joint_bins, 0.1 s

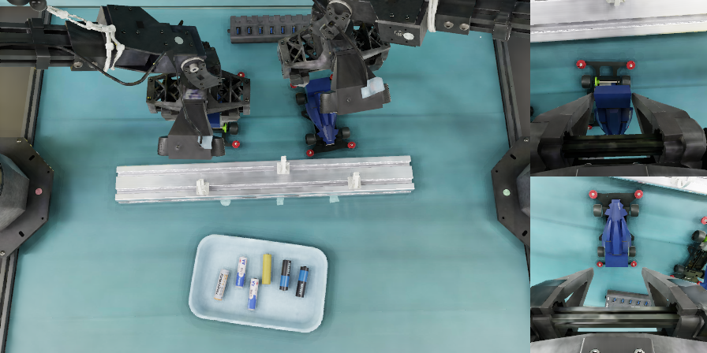R joints -24 15 4 0 70 -125, 173 -84 125, 1 0 -100, -20 98 0, 64. L joints 19 14 18 0 60 110, 126 108 72, -1 3 -100, 1 100 3, 49. Camera -180 9 792, 27 0 -96, 0 -100 0

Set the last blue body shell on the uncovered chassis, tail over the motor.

128 128 128 128 128 128 253 128 128 128 128 127 129 107
